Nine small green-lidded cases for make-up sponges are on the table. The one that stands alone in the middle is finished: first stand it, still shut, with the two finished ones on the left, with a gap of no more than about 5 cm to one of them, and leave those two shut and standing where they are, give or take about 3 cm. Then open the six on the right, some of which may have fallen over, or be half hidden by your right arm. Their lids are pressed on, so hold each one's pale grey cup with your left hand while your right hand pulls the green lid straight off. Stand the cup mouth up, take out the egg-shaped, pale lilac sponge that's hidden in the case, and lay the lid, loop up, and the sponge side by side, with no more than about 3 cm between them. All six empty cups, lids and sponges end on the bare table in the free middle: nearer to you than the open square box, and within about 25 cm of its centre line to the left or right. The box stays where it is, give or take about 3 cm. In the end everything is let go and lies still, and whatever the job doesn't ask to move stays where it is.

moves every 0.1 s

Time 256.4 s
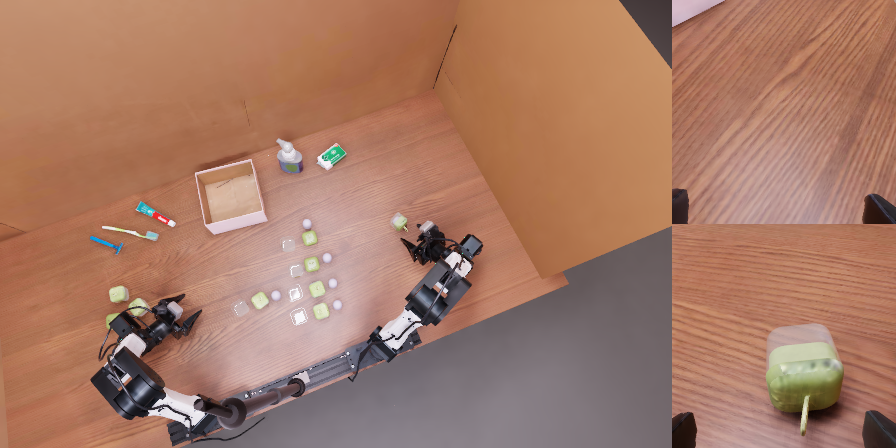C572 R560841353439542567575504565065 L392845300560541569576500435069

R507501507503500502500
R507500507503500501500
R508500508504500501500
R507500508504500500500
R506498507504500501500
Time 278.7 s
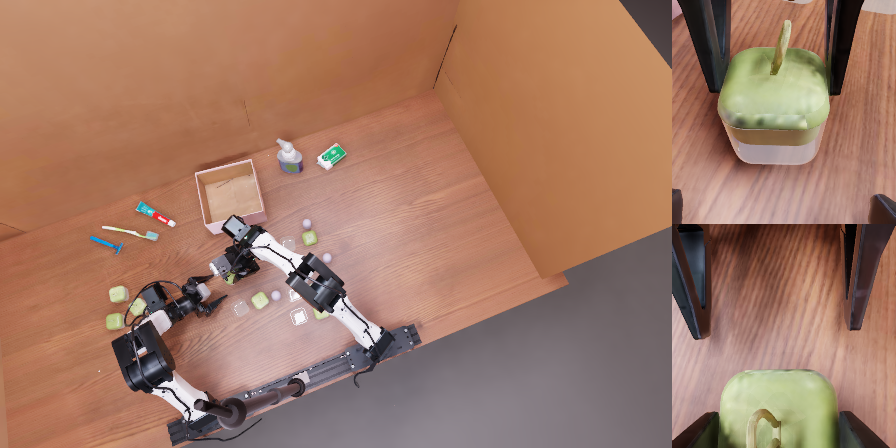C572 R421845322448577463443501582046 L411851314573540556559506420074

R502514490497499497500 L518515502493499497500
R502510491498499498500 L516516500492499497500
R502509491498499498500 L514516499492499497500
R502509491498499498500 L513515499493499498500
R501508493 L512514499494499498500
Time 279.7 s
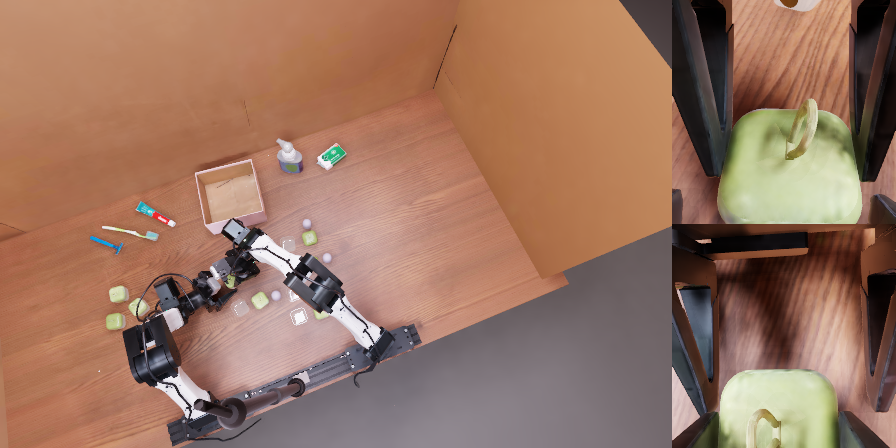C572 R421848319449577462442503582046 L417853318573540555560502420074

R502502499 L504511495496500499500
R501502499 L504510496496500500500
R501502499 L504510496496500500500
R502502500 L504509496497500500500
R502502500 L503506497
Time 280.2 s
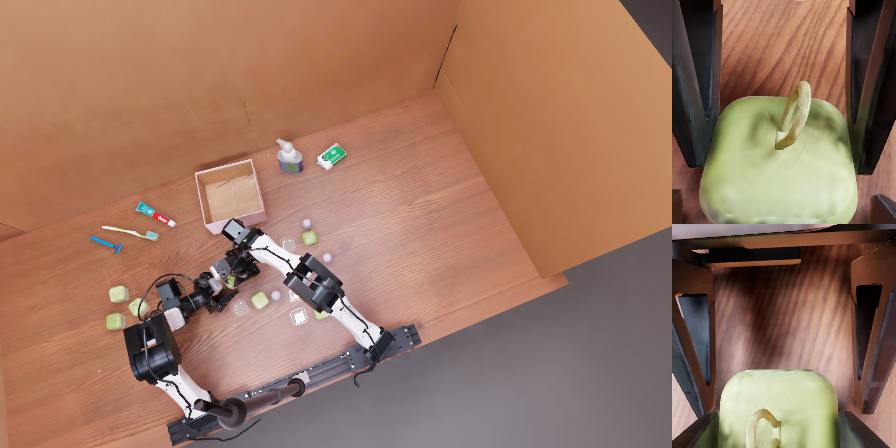C572 R421848319449577461442503582046 L418855317573541554560500420074

R502502500 L502503498
R501501500 L501502498
R501502500 L501502498
R501502500 L501502498
L501502498
L501502498
L501502499
L501502499
L501502499
L501502499
L501502499
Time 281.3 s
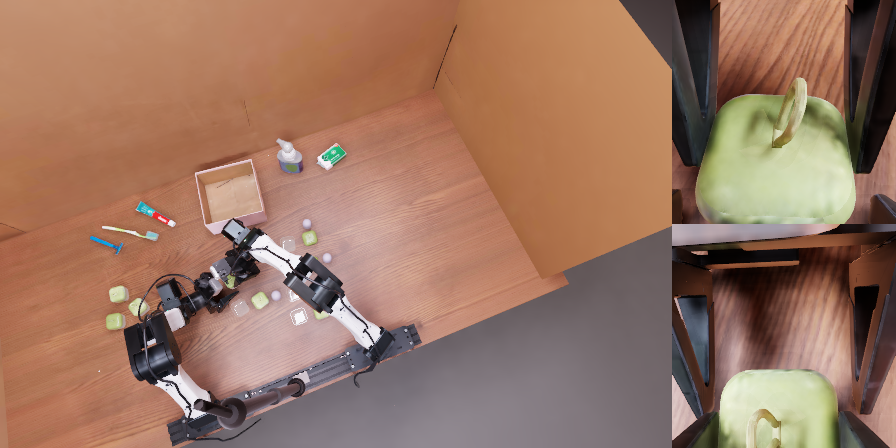C572 R421848319449577461442503582046 L418855317573541555560500420074

L501502499499500500460
L501502499499500500460
L500502499499500500478
L499502499499500500489
L499501500499500500489
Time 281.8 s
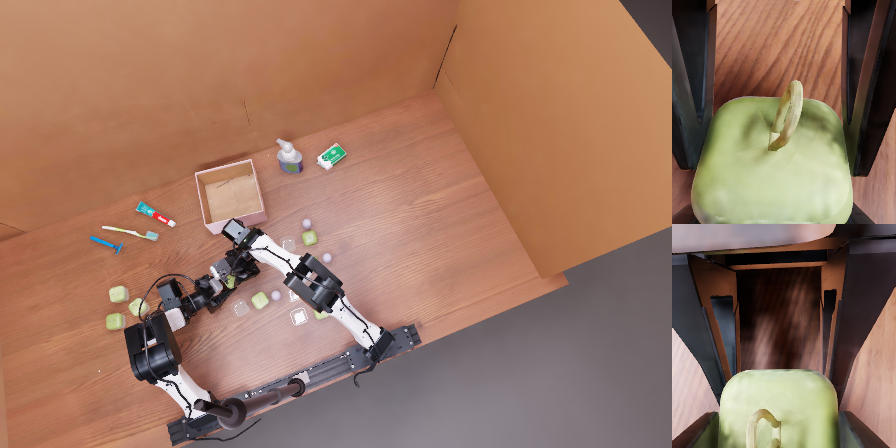C572 R421848319449577461442503582046 L419855317573541554560500420044

L499501500499500500489
R495487500500500504500 L497510497496498502490
R490472501500499508500 L496519494493496504490
R489469500500499509500 L496521494492496504490
R490456505501498513500 L494529491489495506490
R490441509501498518500 L493538488485493508490
R490441508501498518500 L493538488485493508490
R492433511501497520500 L492544486483492509490
R493425516501497523500 L490549484481491511490
R492425516502497523500 L490549485481491511490
R490426516503498523500 L487548485481491512490
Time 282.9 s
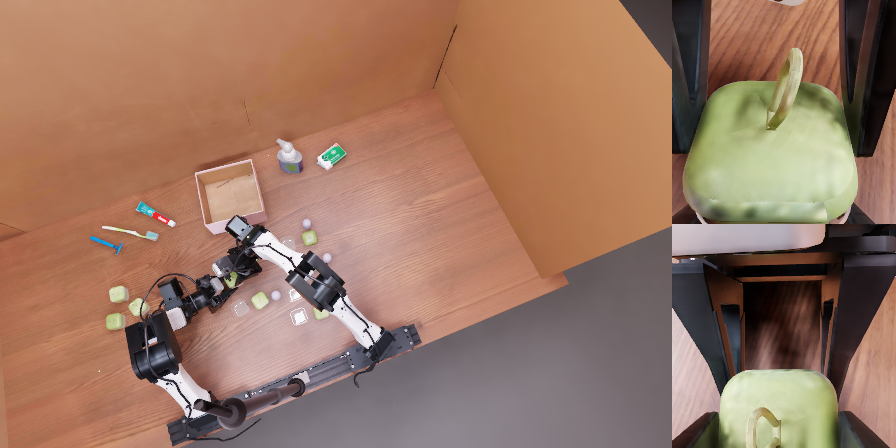C572 R422844320446572457441503581046 L420855317575539554559499419044

R488426515505498522500 L486548485481490512490
R487431515506498521500 L486548485481490512490
R487439511505498518500 L486548485481490512490
R487444509505498517500 L486548485481490512490
R487445509506498516500 L486548485481490512490
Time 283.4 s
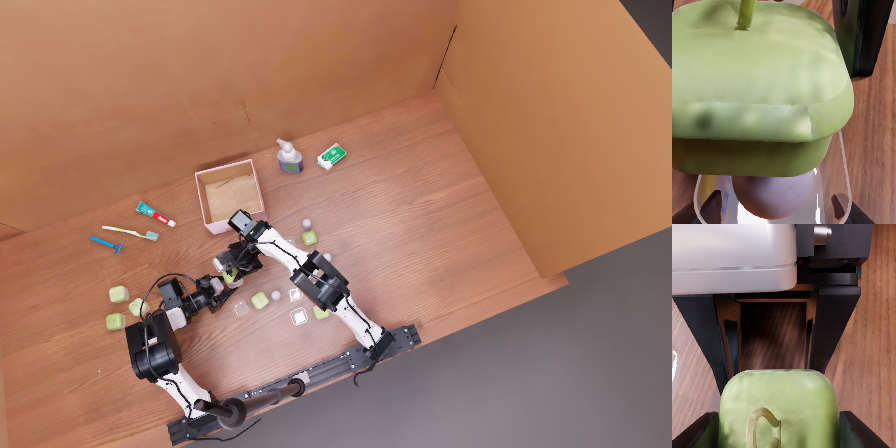C572 R422840321441569457441500581046 L420855317575539554559499419044

R487445509506499515500 L486548485481490512490
R486457504506499511500 L487540488484492511490
R484466501506500508500 L488534490487493509490
R484476497505500504500 L490530491488493508490
R486483495505500501500 L491526491489494507490
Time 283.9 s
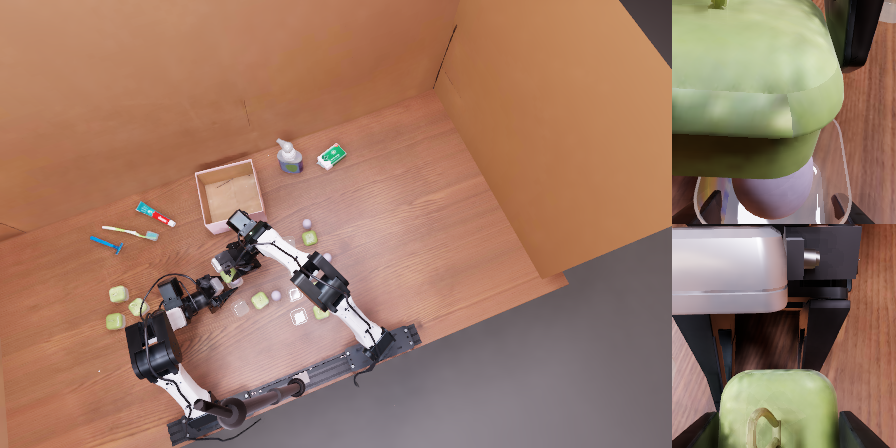C572 R420838321441569458441498581046 L420855317575539554559500419044

R489484496504501499500 L492522492491495506490
R493483499504501498500 L492518494492495505490
R495482502503502498500 L493515495493496505490
R495483503503502499500 L493513495494496504490
R494484502503501499500 L494510496496497504490
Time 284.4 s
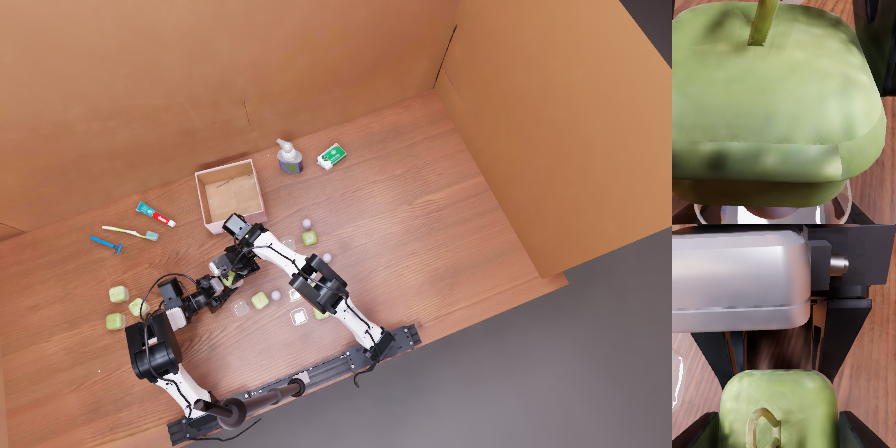C572 R421839319446574459442502581046 L420855317575539554558500419044

R494484501503501498500 L494507497497497503490
R493484501503501498500 L495504498498498502490
R493486501 L495504498498498502490
R492488502 L495504498498498502490
R492488502 L495504498498498502490
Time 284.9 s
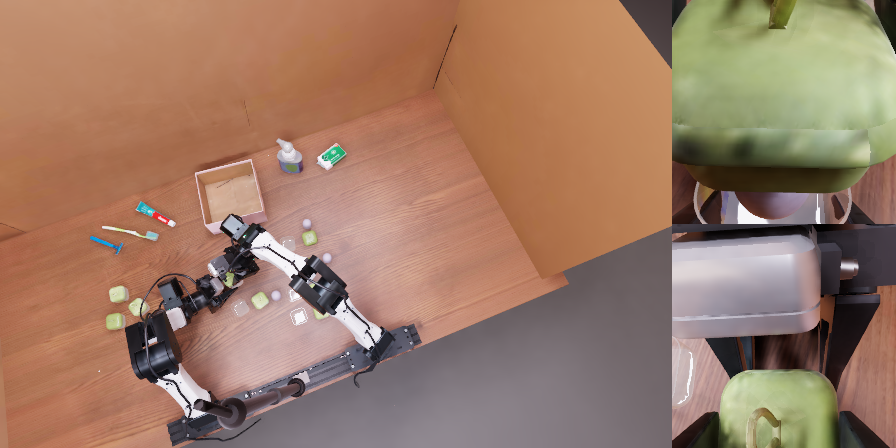C572 R422838319449577460442504581046 L420855317575539554558500419044

R492487502501500503500 L495504498498498502490
R492487502501500503500 L495504498498498502490
R492487502502500503500 L495504498498498502490
R493490501 L495504498498498502490
R496493499 L495504498498498502490
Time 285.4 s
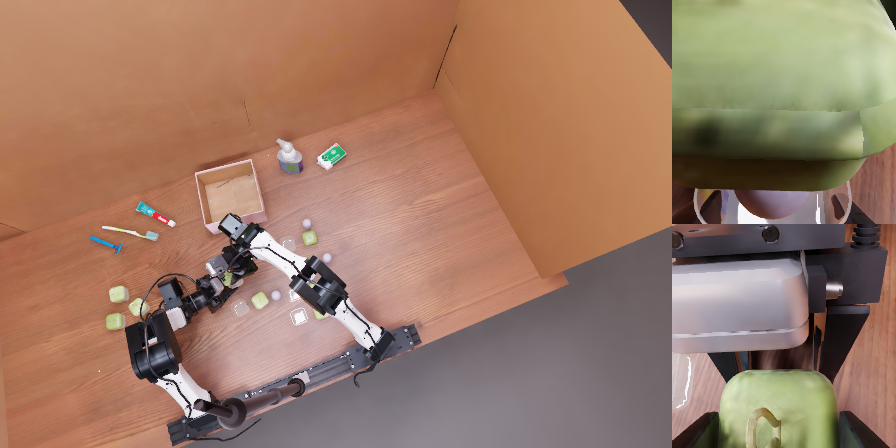C572 R421837319449576461442503582046 L420855317575539554558500419044

R497494500 L497504498498498502490
R499496501 L497504498498498502490
R499496501 L497504498498498502490
R499497501 L497504498498498502490
R500497501 L497504498498498502490
R500497501 L497504498498498502490
R500498500 L497504498498498502490
R500498500 L497504498498498502490
R500498500 L497504498498498502490
R500498500 L497504498498498502490
L497504498498498502490
L497504498498498502490
L497504498498498502490
L497504498498498502490
L497504498498498502490
L497504498498498502490
R514498505 L498502499498499502490
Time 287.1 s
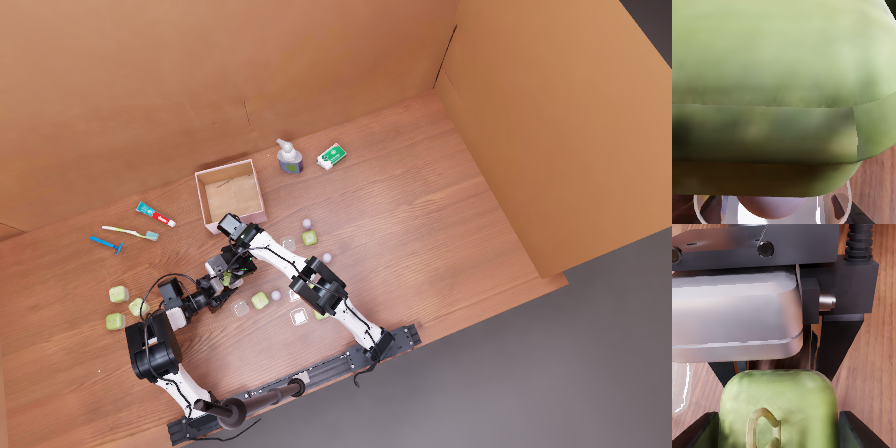C572 R420836319448576461442502582046 L420855317575539553558499419044

R529498510500500499500 L498500500499499501490
R527499507 L498500500
R534503512 L497500501
R539509510498499498500 L497500501
R534509506498499498500 L497500501
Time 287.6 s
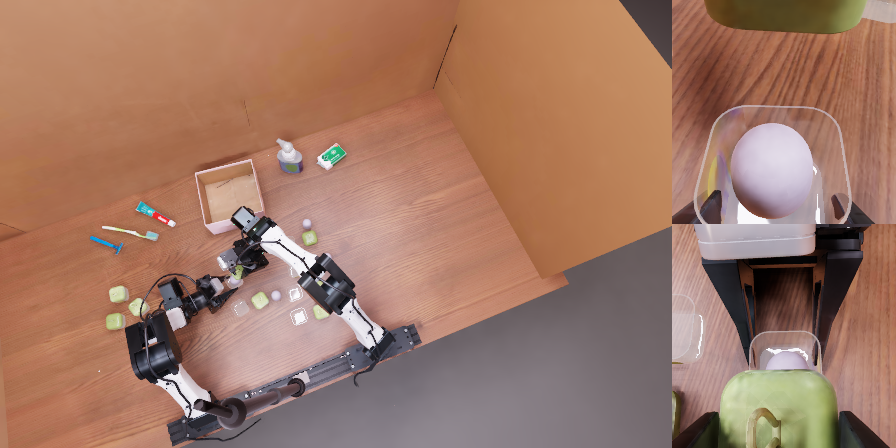C572 R430835324448577463444502583046 L420855317575540553558499419044

R528517506 L498500501
R524525502499498499500 L498500501
R519534498498498499500 L498500500
R514538499 L497500501
R510538497497499499500 L497500501
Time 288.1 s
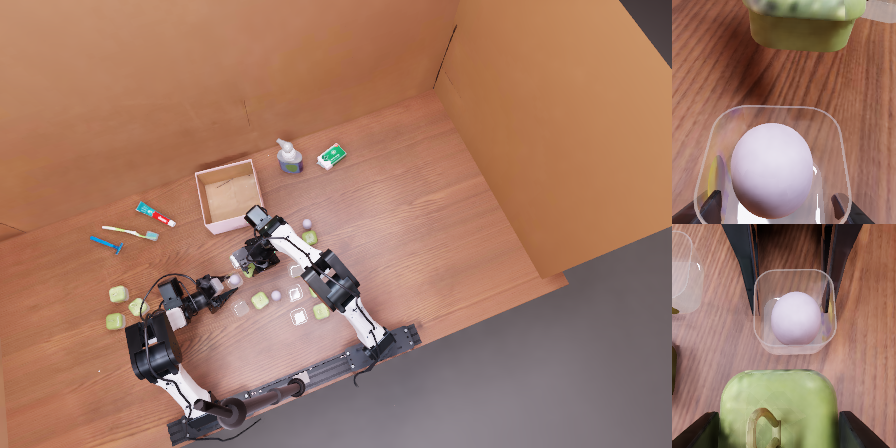C572 R436841326447577465443499582046 L420855317575540553558499419044

R510541495496499497500 L498500501
R510541494494499496500 L498500501
R511542493494499495500 L498500501
R511538492494499496500 L498500501
R511533492494500496500 L498500501
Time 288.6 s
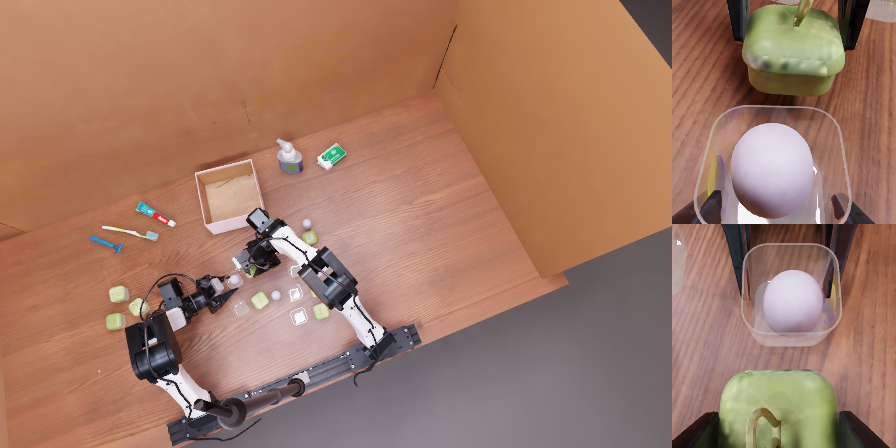C572 R436847327447577465443498582046 L420855317575540553558499419044

R511528492494500496517 L498500501500499501527
R511526493494500496517 L498500501500499501527
R511525493494500496510 L497501502500499501517
R511525493494500496500 L496501505
R511525493494500496500 L496501505
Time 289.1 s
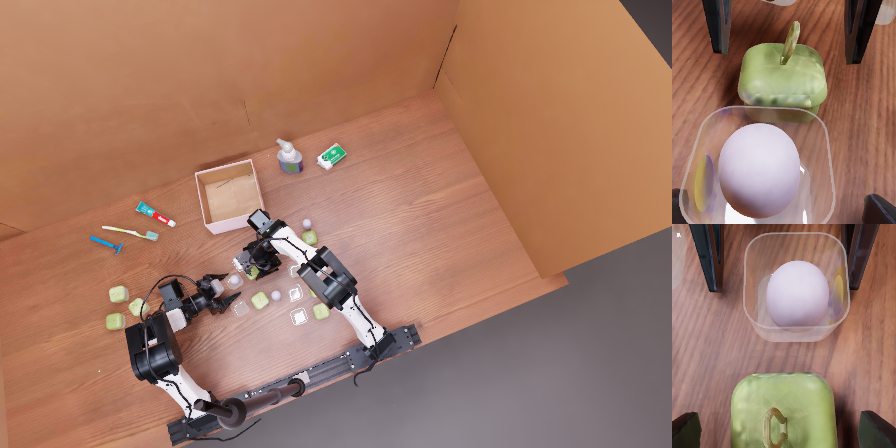C572 R437850326448577464443500582062 L420855316575539553558498419069

R509521494495500496500 L495501505
R501497501499499500500 L489500500
R493475507502499503500 L482498495
R490469510504499504500 L480498495502499502500
R484463511506504503500 L477496495504500503500
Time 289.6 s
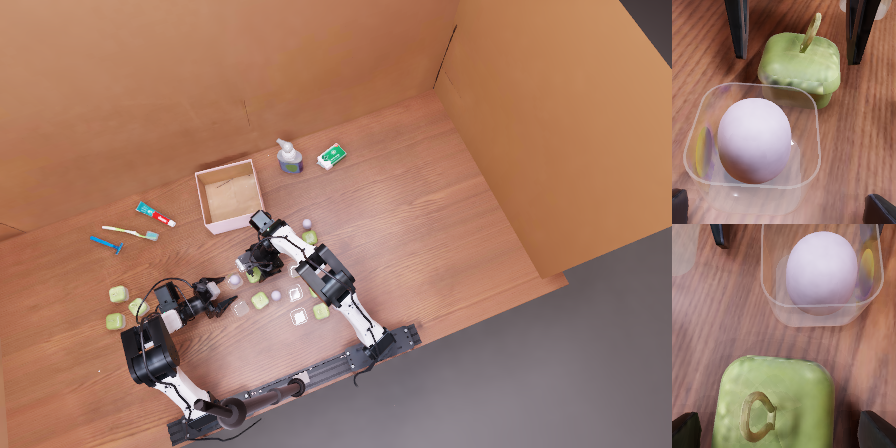C572 R438852325450577461442504582062 L418854313576540552559494419069

R483461508506509500500 L476495495505500504500
R483462503506515494495 L472490494506497505500
R482463500506519491495 L470486494507494506500
R482468497506521488494 L471479493507491505500
R485473498506523486494 L474472492508489504500
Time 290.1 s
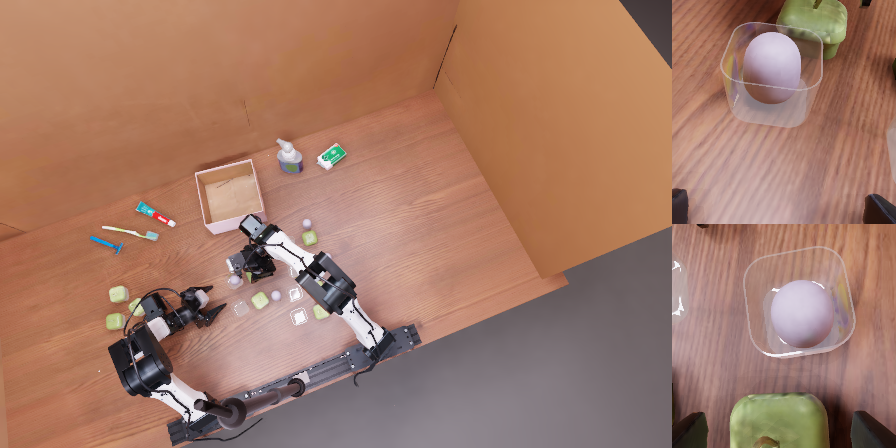C572 R434847323455584469457510590055 L408854305569546556566492426069

R486476501507525486494 L477466494509488503500
R486475503508525486494 L479459496510488500500
R483471505509525487494 L479454499512489499500
R479469506511525488494 L480453499513489499500
R478472507511524490494 L481454499513490499500
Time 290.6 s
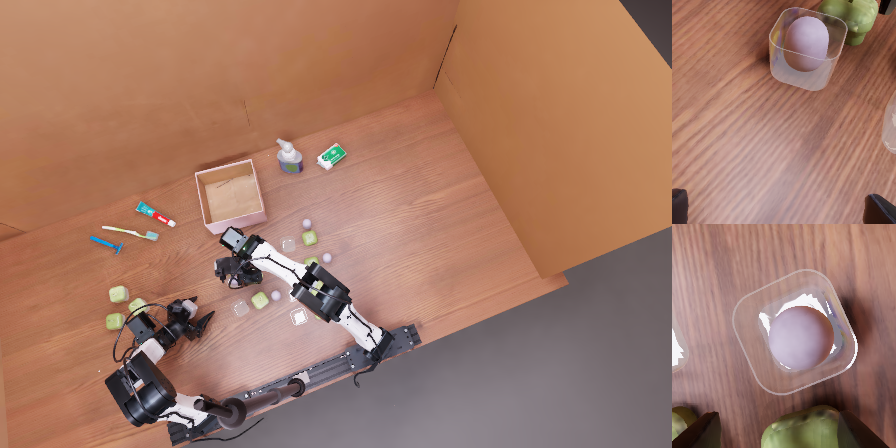C572 R430844319468593482483513598044 L400847298553550568581494441069

R479479506510524490494 L482454498513490499500
R482487506509523490494 L482454498513490499500
R484494506508521489494 L483455497512491499500
R489495506507516492494 L489461501512495499500
R489494507507514495494 L491463501512497499500
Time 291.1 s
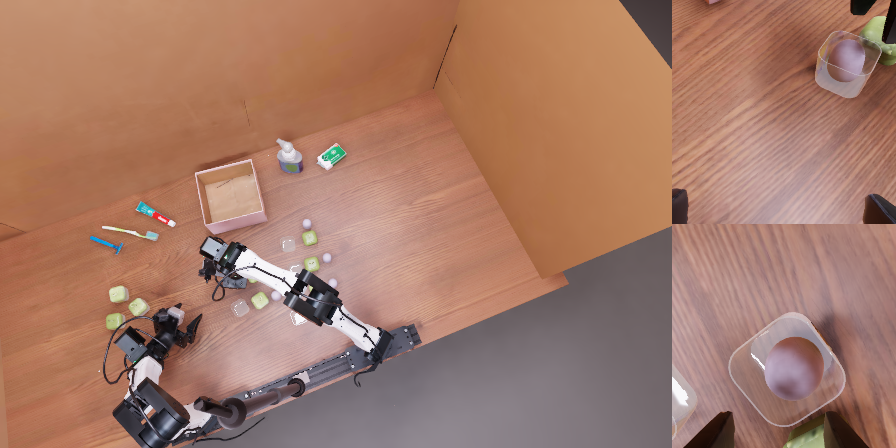C572 R426842319479597493505508600034 L393839294540550577590495457069

R491492506507513495494 L493465500512498499500
R490493505507511495494 L492464501512497500500
R490493504507509497500 L494467504512500501500
R491497504506506499500 L498471506512502500500
R492498505506505499500 L500474507512504501500
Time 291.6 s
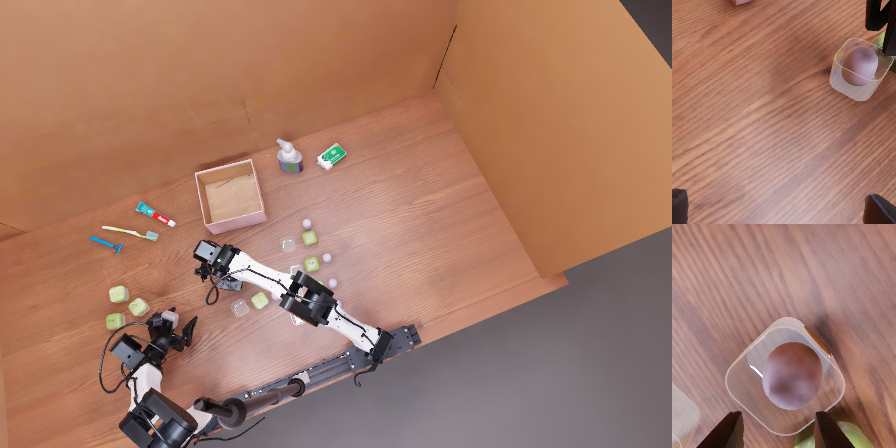C572 R424843318484599496515506599027 L391836291534550580593494464069

R492500504505504499500 L501474508512505501500
R491501504505504500500 L501474508513505501500
R490500503505503500500 L500474508513505501500
R490499503506503500500 L501474509513505501500
R491497503506502500500 L502475509512506501500
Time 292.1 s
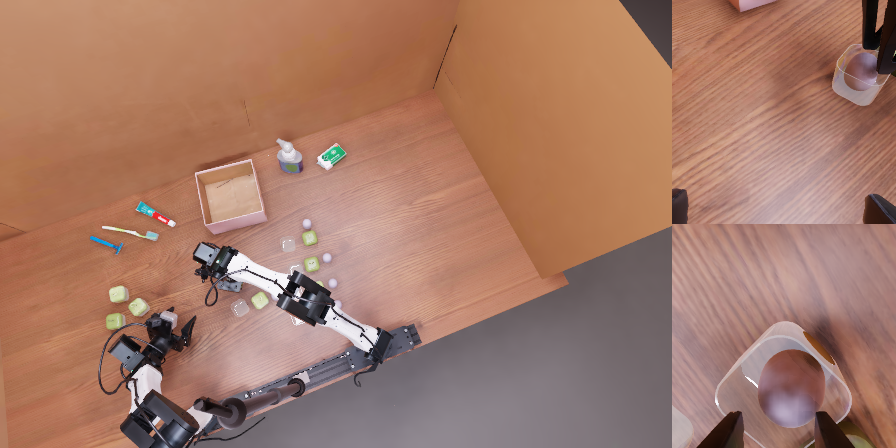C572 R424846318487599497518506598027 L390835292533548581593496464069

R491494504506502501500 L503479507510505500500
R491492505505501502500 L502483506508504500500
R491492505505501502500 L501487506507504500500
R491492505505501502500 L499491505505503501500
R491492505505501502500 L499495503
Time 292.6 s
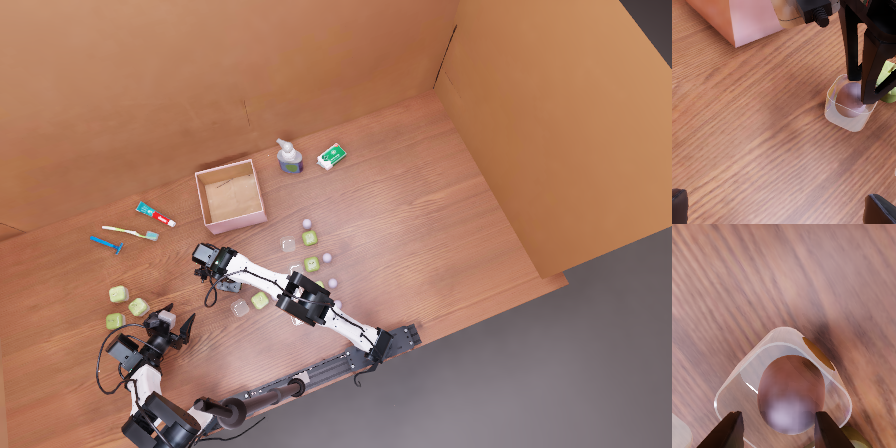C572 R423846318486599498519504598027 L391830293537542583592499460069

R493493504504501501500
R496495502503501501500
R498498501 L499502500
L499503500
L500503499
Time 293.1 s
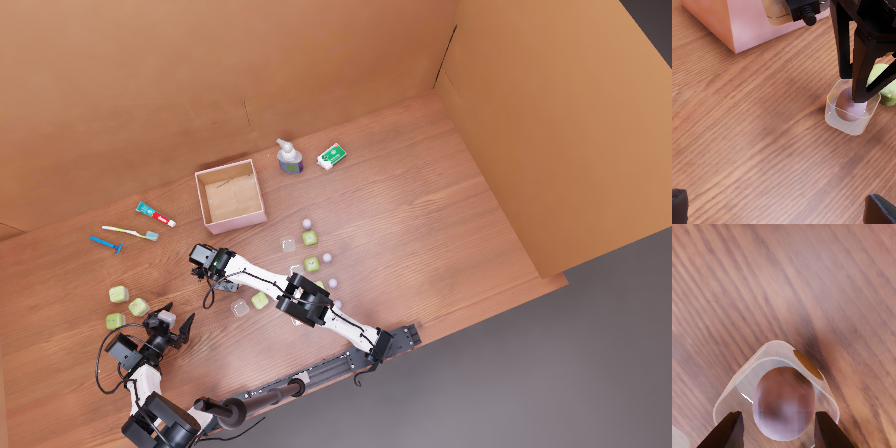C572 R422845319485599502520501598027 L391829294537541583591500459069

L500503499
L500503499
L500503499
L500502499
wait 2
R503507499499500498500
R505515499498500496500
R505520499498500495500
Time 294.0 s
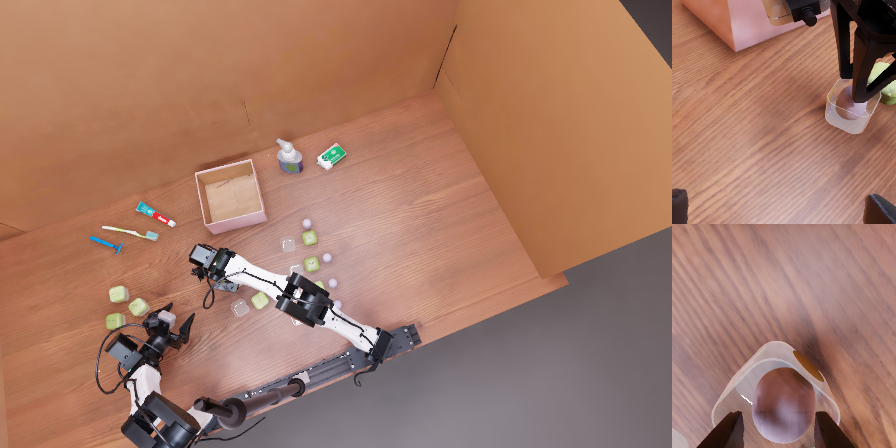C572 R422846319486599502520501598027 L391830294537541583591500460069

R504524499497500495500
R503519499498500497500
R501513500
R502511500
R504511499498500497500
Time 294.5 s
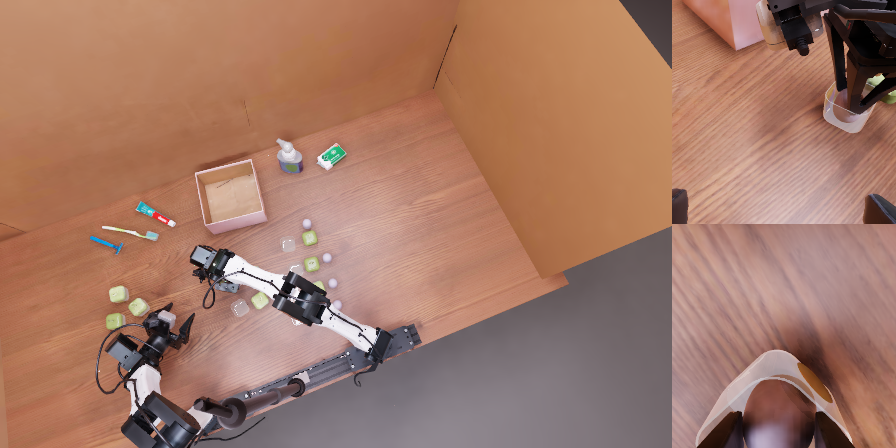C572 R422850319488599501520502598027 L391830294537541583592499460069

R505511498498500497495
R505510499498500497495
R505510499498500497495
R505510499498500497495
R505509499499500497495
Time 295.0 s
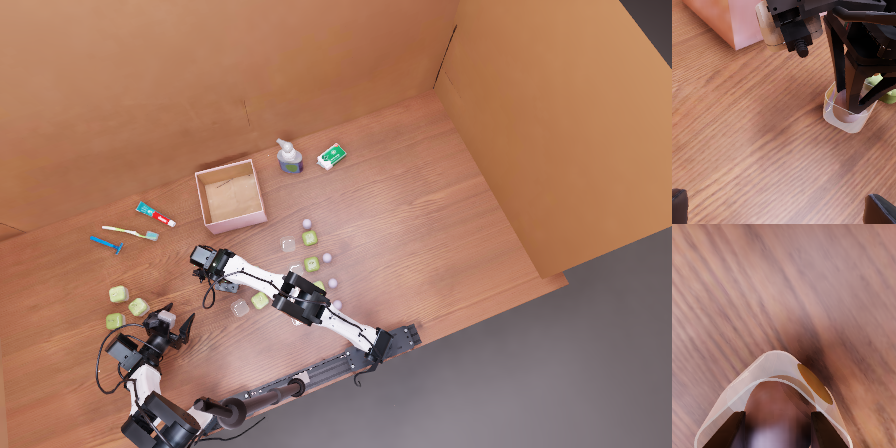C572 R422850319488599501520502598024 L391830294537541583592499460069

R505509499499500497495
R504497499500500499509
R503485499500500501500
R502471500502500504500
R502457500503500506500
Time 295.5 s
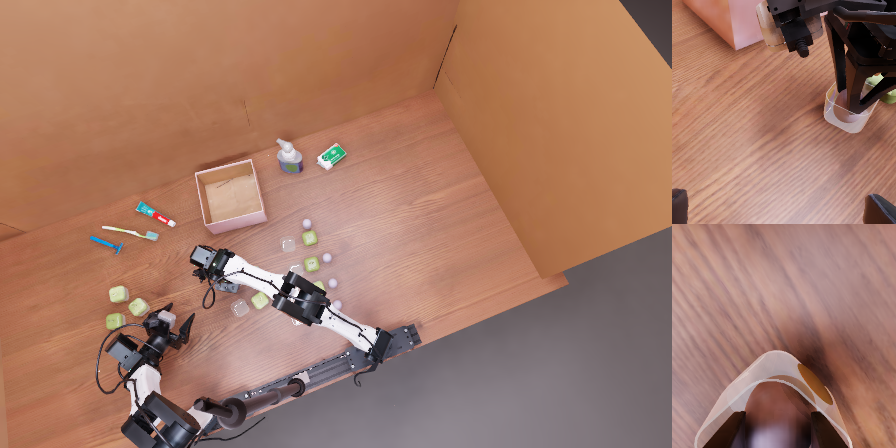C572 R422850319489599500520502598024 L391830294537541583592499460069

R505445502504500508500
R506433505506500512500
R515437510506499511500
R525449513505499509500
R533465517503499506500
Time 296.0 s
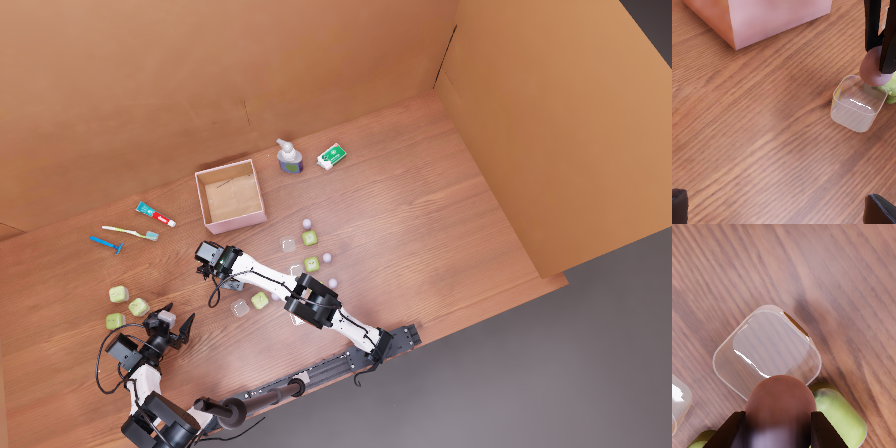C572 R429839320486599502520501598024 L391830294537541583592499460069

R536473518503499504500
R537474517503498505500
R535472516503497506500
R523470511504497507500
R518476509504497507500
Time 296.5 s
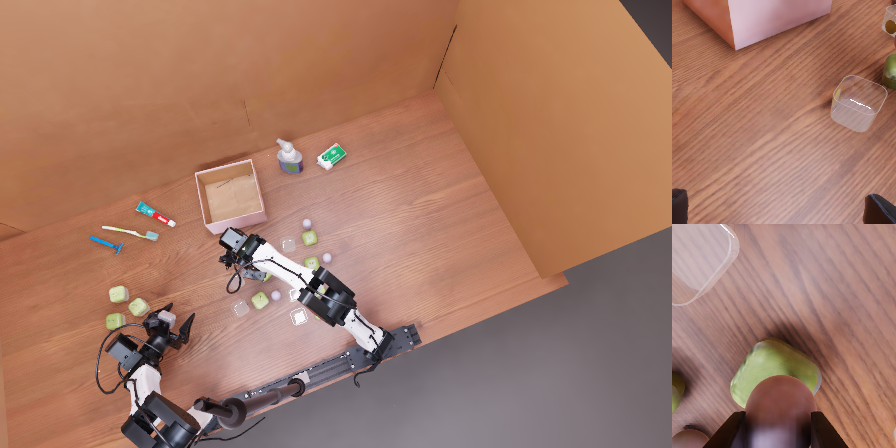C572 R444839327488599502521500598024 L391830294537541583592499460069

R516482507503497507500
R517485505502497506500
R512482506503498506500
R506482504503498507500
R501483502504498507500
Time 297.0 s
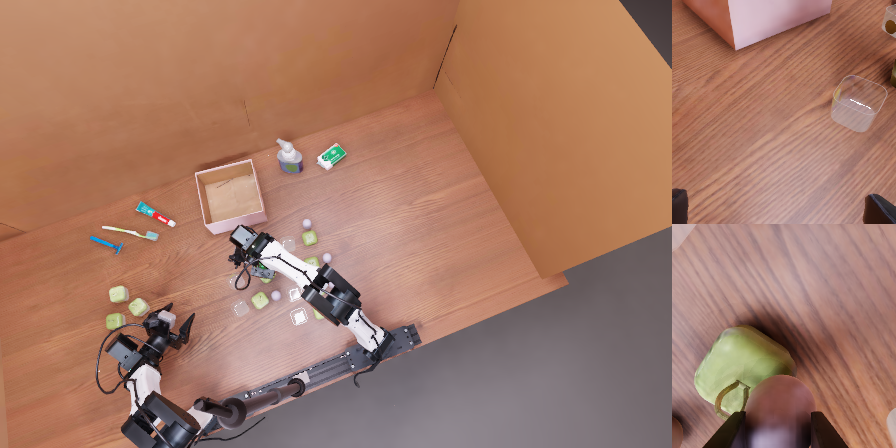C572 R449843328489599501520501598024 L391830294537541583592499460069

R501485501503499507500
R501485502503499506500
R501484502503499506500
R501485503503499506500
R502487503503499506500
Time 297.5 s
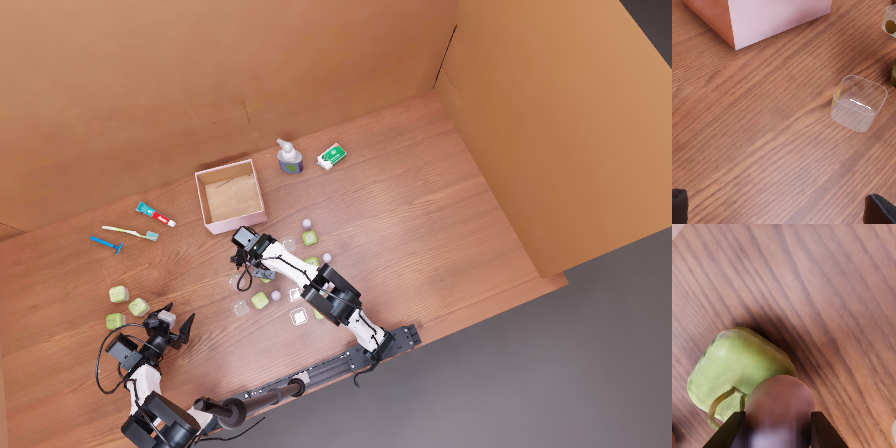C572 R449845328488599502519500598024 L391830294537541583592499460069

R502488502503499505500
R502487502502499504500
R502487502502500504500
R502487502502500504500
R502487502502500504500
R502487502502500504500
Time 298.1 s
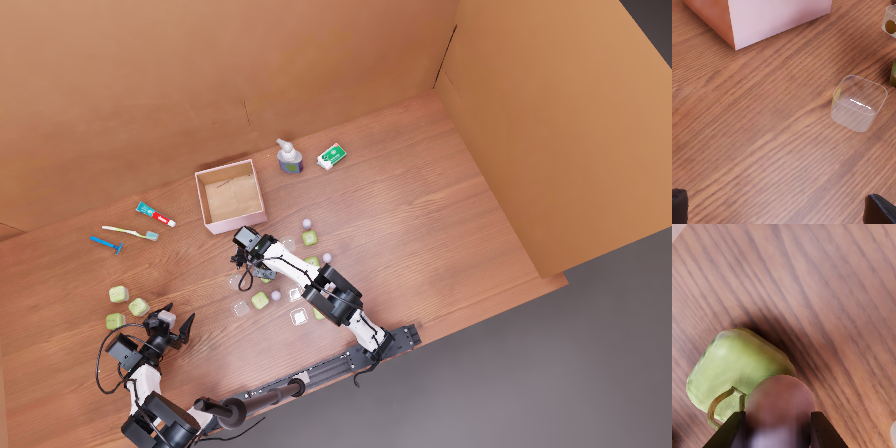C572 R450844328486599502519500598024 L391830294537541583592499460069

R502488502502500503500
R500488501502500503500
R498489501502499503500
R497492501
R498496500
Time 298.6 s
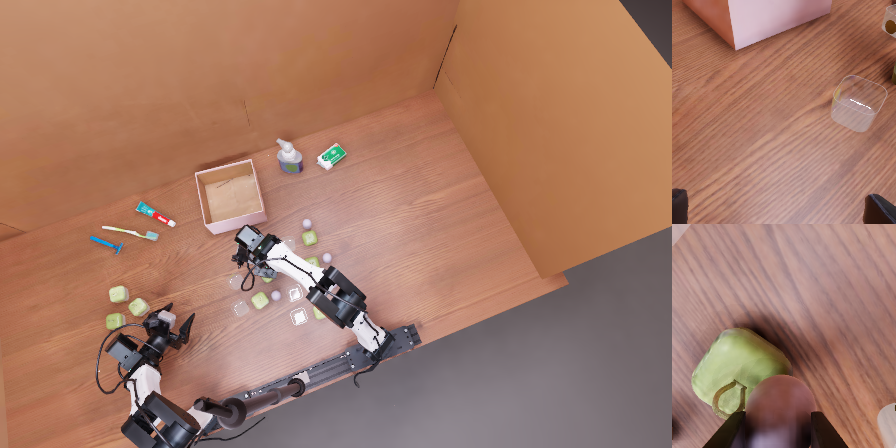C572 R450842329484599504519499598024 L391830294537541583592499460069

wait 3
R497494505
R494487510
R488485513
R479487517
R478497513
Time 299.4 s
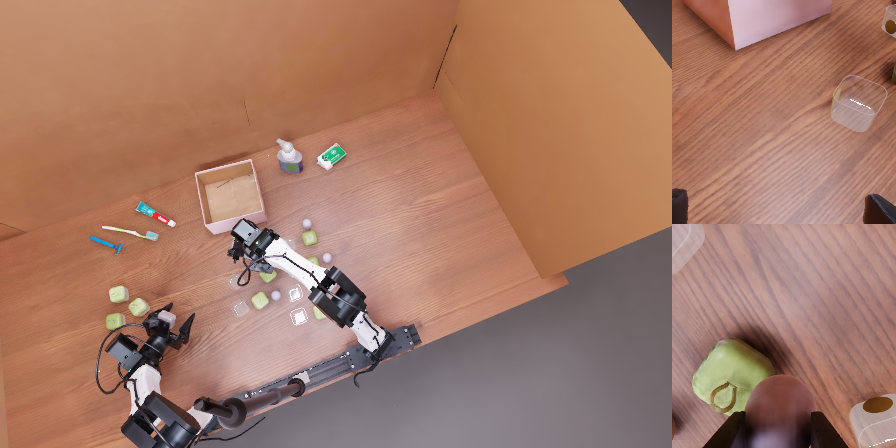C572 R447835332481598506519498598024 L391830294537541583592499460069

R479507509498500498500
R483511505497500497500
R486513504498501498500
R488515502
R489516501
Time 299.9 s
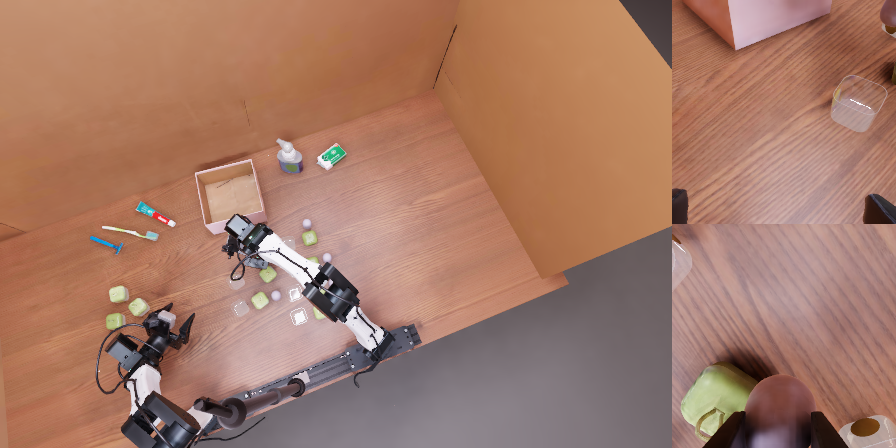C572 R444836335483598505519498598024 L391830294537541583592499460069

R488517501
R487517501
R487516501
R488515501
R489512500
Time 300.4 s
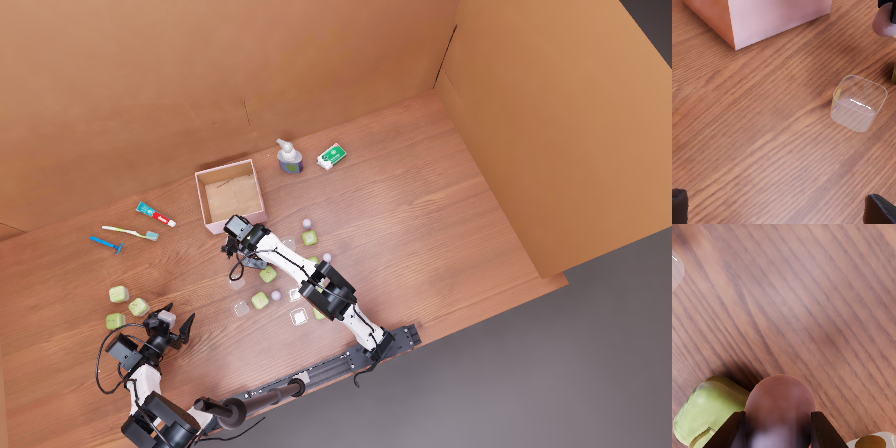C572 R443839335483598504519499598024 L391830294537541583592499460069

R490510500
R490509500
R491509500
R491509500
R494508499
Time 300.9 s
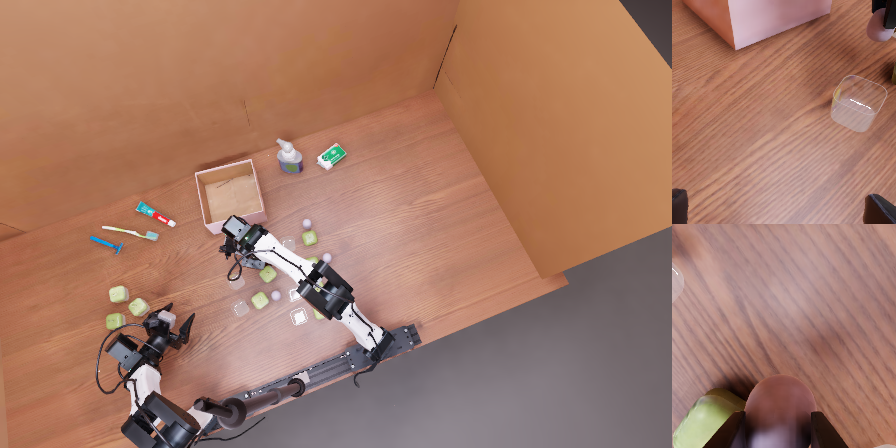C572 R441841335483599504519499598024 L391830294537541583592499460069

R496505500
R498501501
hold
hold
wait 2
R502511499498499497500
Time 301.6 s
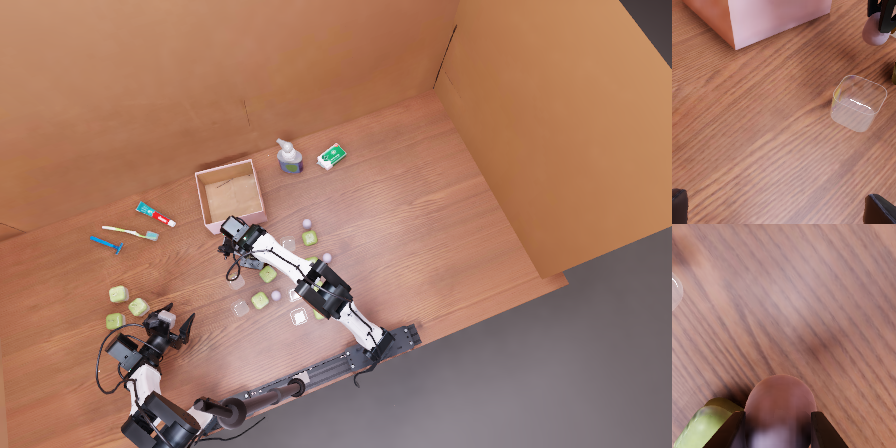C572 R440841335483599504519499598024 L391830294537541583592499460069

R504522498497499495500
R505529497496499494500
R506528497496499495500
R504520498498499497500
R502514499499499498500
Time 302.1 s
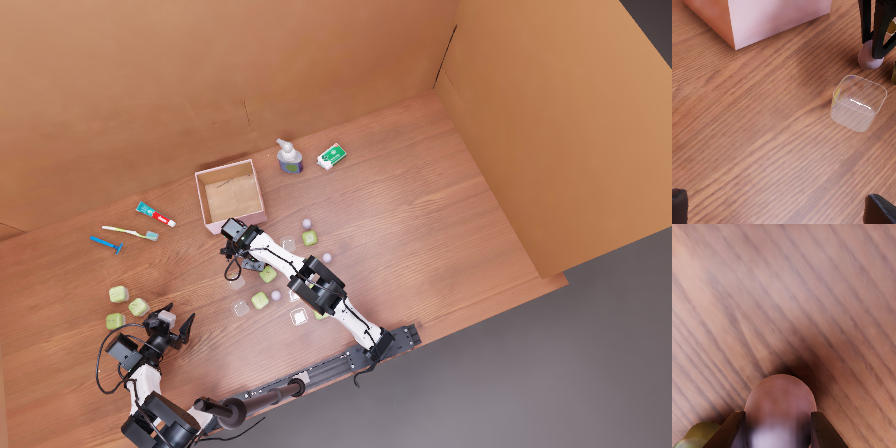C572 R441850335488599500520502598024 L391830294537541583592499460069

R503509499499499498518
R504507498499499498518
R503505499499499499509
R503503499
R503502499
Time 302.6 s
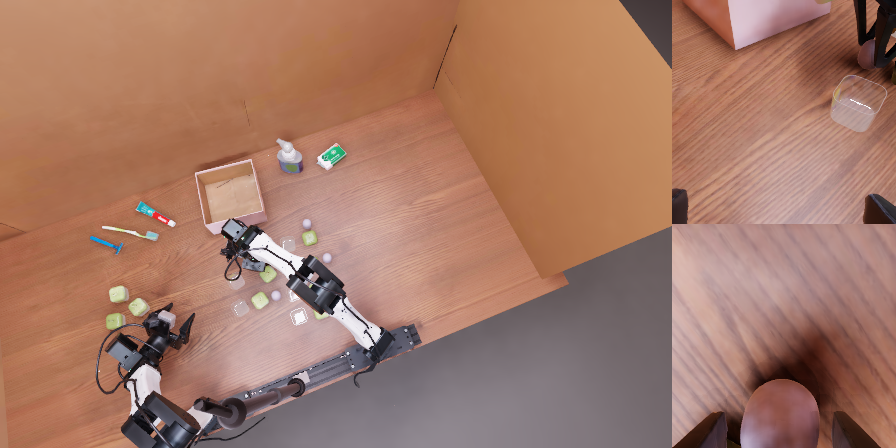C572 R441852335489599499520503598041 L391830294537541583592499460069

R503502499
R497485503501499502500
R492468507503500504500
R495456508503500504500
R500450507503501504500
R509456506504503506500
R512458507506504508500
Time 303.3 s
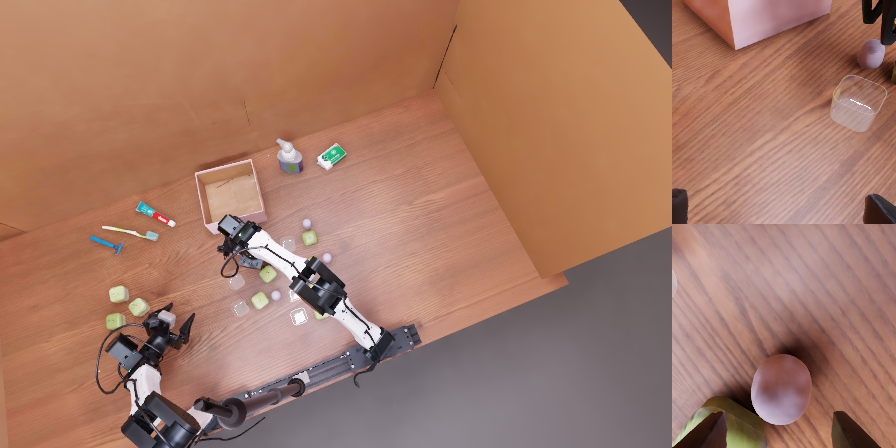C572 R441842335488599500520502598041 L391830294537541583592499460069

R520463506506506508500
R526473505504507507500
R531483501502508505505
R533487499501508504505
R534487497501509504500
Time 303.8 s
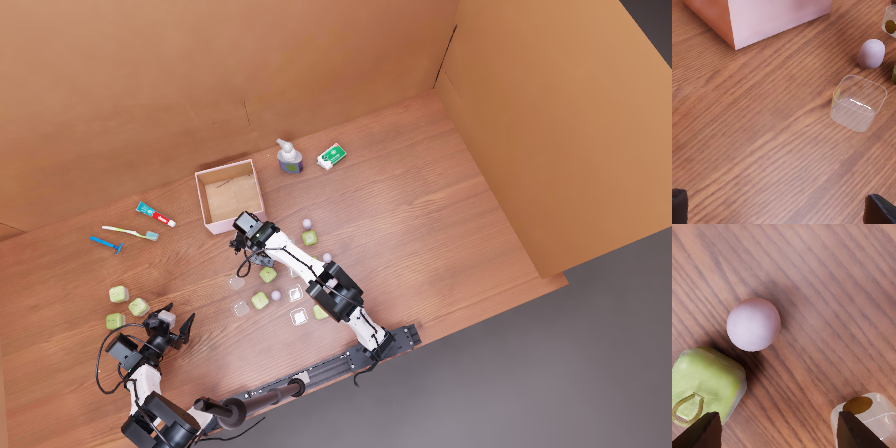C572 R450837336483598506527499596045 L391830294537541583592499460069

R535486497501509504500
R537486497501509505500
R538486498502510505500
R538484498502510506505
R538482499503510507505
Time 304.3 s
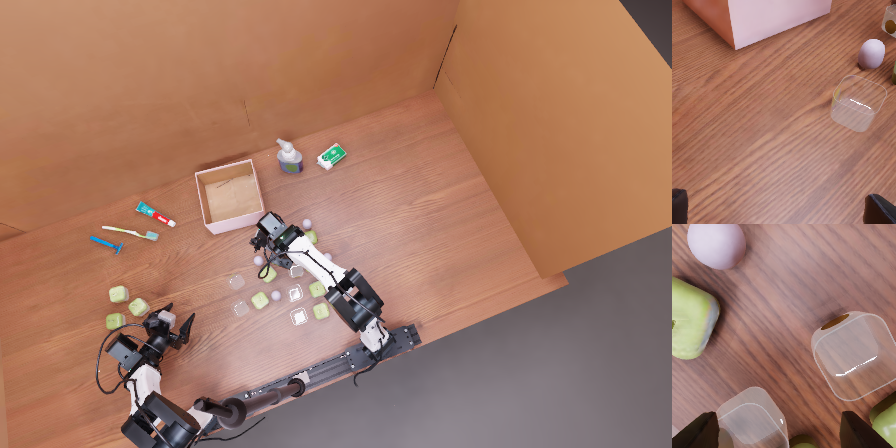C572 R464834336479597510537499593048 L391830294537541583592499460069

R538481500504511508505
R539481500504511508500
R541482500503511508500
R542482499503511508500
R543482499504511508505
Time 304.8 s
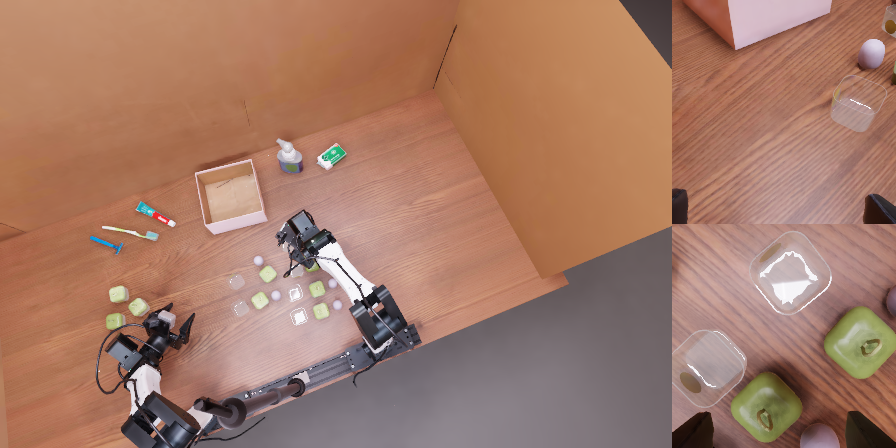C572 R480829337473595518551498586053 L391830294537541583592499460069

R543482499505511509505
R529487498503507507500
R528489497503506506500
R531490496503506507500
R538487497504508507505
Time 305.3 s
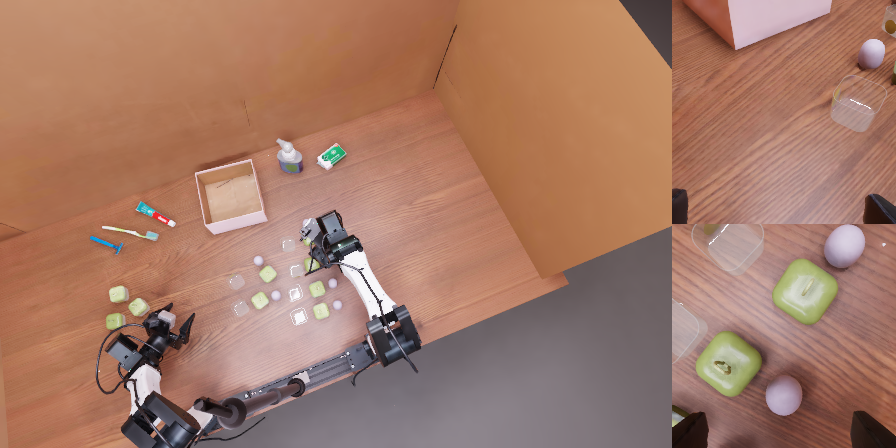C572 R494824338469591526563499578057 L391830294537541583592499460069

R537484498505508508505
R534486497505507507505
R532489495504506507500
R521493494502503505500
R517495493502502505500
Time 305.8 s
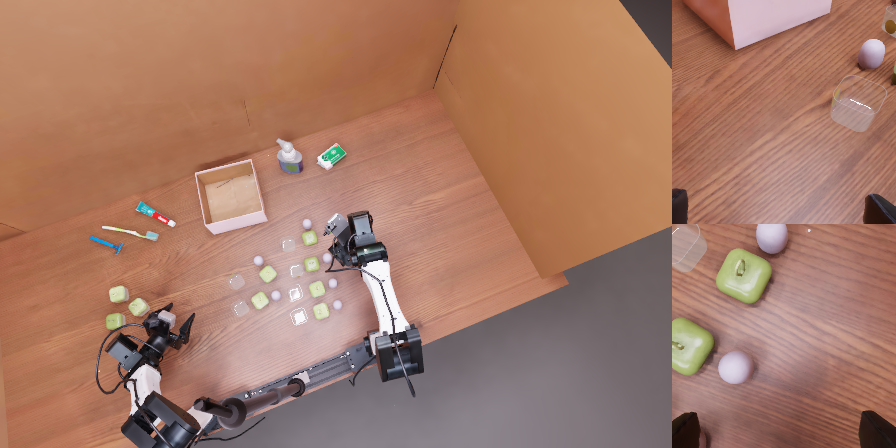C572 R506819340466587536571499570063 L391830294537541583592499460069

R516496493501502504500
R517495493502503504500
R513495493502502504500
R511497492501501503500
R509498492501501503500
